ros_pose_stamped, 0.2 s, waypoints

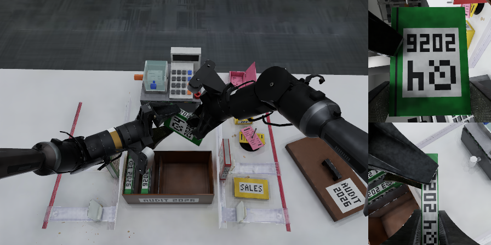R 333 -64 206, 19 55 -81, 86 -49 -14, 16. L 349 -8 174, 51 -83 -20, -6 19 -98, 74. Camera 13 -38 692, 54 0 -84, 0 -100 0
right_pose: {position: {x: 0.3334, y: -0.0640, z: 0.2055}, orientation: {x: -0.834, y: -0.459, z: -0.226, w: 0.209}}
right_gripper: {position: 0.0159}
left_pose: {position: {x: 0.3488, y: -0.0079, z: 0.1743}, orientation: {x: -0.192, y: 0.749, z: -0.605, w: 0.188}}
left_gripper: {position: 0.0739}

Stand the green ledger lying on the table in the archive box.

right_pose: {position: {x: 0.3336, y: -0.0632, z: 0.2035}, orientation: {x: -0.832, y: -0.462, z: -0.222, w: 0.211}}
right_gripper: {position: 0.0063}
left_pose: {position: {x: 0.3490, y: -0.0076, z: 0.1755}, orientation: {x: -0.191, y: 0.749, z: -0.606, w: 0.189}}
left_gripper: {position: 0.0625}
